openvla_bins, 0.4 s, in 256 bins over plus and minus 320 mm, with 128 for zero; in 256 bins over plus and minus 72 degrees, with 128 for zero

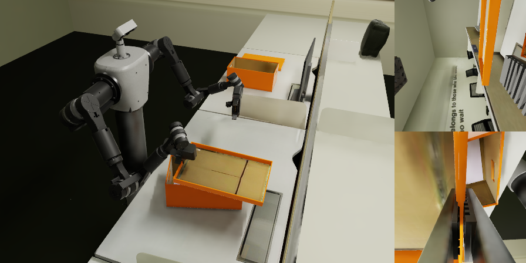R -70 138 1665, 7 55 83, -95 -22 22, 3. L 200 -109 1848, -19 55 -81, 1 83 56, 80. Camera 1380, 0 -83 -56

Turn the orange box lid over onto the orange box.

137 77 147 117 120 122 1 128 128 128 128 128 128 255
